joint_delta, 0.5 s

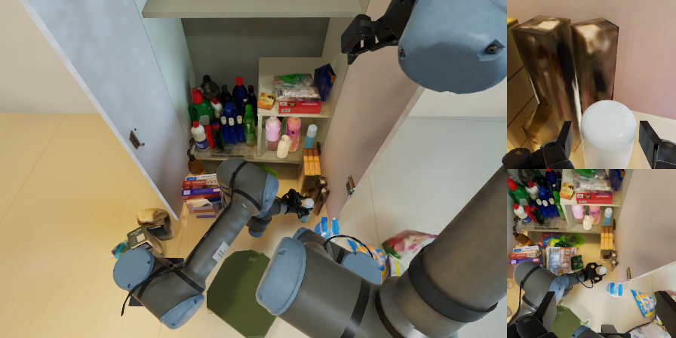R joints 61 -115 50 -49 -76 -28, 251 -237 1168, 47 2 -88, 3 -100 -1, 88. L joints -123 -177 -92 54 61 18, 426 -275 206, 33 -80 -49, -93 -38 -1, 61. Camera -169 -44 1474, 53 3 -85, 3 -100 -2

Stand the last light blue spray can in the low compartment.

L498500505496502499446
